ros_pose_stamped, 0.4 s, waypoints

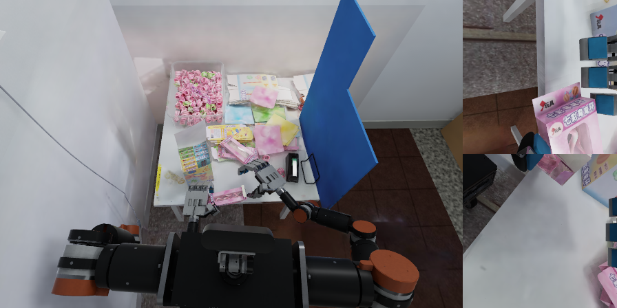R 442 -60 94, -13 38 -92, -99 -13 9, 97, tips -100 -48 145, -136 -164 143, -106 -178 142, -80 -199 138. L 358 117 68, 11 -22 -97, 86 50 -1, 55, tips -100 57 140, -114 138 143, -77 138 136, -47 148 130. Camera -85 13 1311, 50 2 -86, 6 -100 2
right_pose: {position: {x: 0.4416, y: -0.0603, z: 0.0942}, orientation: {x: -0.729, y: 0.653, z: 0.179, w: 0.099}}
right_gripper: {position: 0.0969}
right_thumb: {thumb_x: -0.1000, thumb_y: -0.0482, thumb_z: 0.1451}
right_index: {index_x: -0.1363, index_y: -0.1640, index_z: 0.1434}
right_middle: {middle_x: -0.1058, middle_y: -0.1777, middle_z: 0.1416}
right_ring: {ring_x: -0.0805, ring_y: -0.1987, ring_z: 0.1383}
left_pose: {position: {x: 0.3583, y: 0.1172, z: 0.0682}, orientation: {x: 0.493, y: 0.861, z: -0.067, w: 0.103}}
left_gripper: {position: 0.0548}
left_thumb: {thumb_x: -0.1003, thumb_y: 0.0571, thumb_z: 0.1402}
left_index: {index_x: -0.1137, index_y: 0.1384, index_z: 0.1428}
left_middle: {middle_x: -0.0767, middle_y: 0.1380, middle_z: 0.1365}
left_ring: {ring_x: -0.0470, ring_y: 0.1483, ring_z: 0.1305}

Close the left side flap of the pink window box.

right_pose: {position: {x: 0.4404, y: -0.0607, z: 0.0899}, orientation: {x: -0.728, y: 0.652, z: 0.185, w: 0.105}}
right_gripper: {position: 0.1005}
right_thumb: {thumb_x: -0.0999, thumb_y: -0.0485, thumb_z: 0.1450}
right_index: {index_x: -0.1357, index_y: -0.1633, index_z: 0.1436}
right_middle: {middle_x: -0.1054, middle_y: -0.1770, middle_z: 0.1417}
right_ring: {ring_x: -0.0800, ring_y: -0.1980, ring_z: 0.1385}
left_pose: {position: {x: 0.3583, y: 0.1171, z: 0.0682}, orientation: {x: 0.494, y: 0.861, z: -0.067, w: 0.103}}
left_gripper: {position: 0.0540}
left_thumb: {thumb_x: -0.1007, thumb_y: 0.0568, thumb_z: 0.1404}
left_index: {index_x: -0.1141, index_y: 0.1391, index_z: 0.1429}
left_ring: {ring_x: -0.0470, ring_y: 0.1482, ring_z: 0.1304}
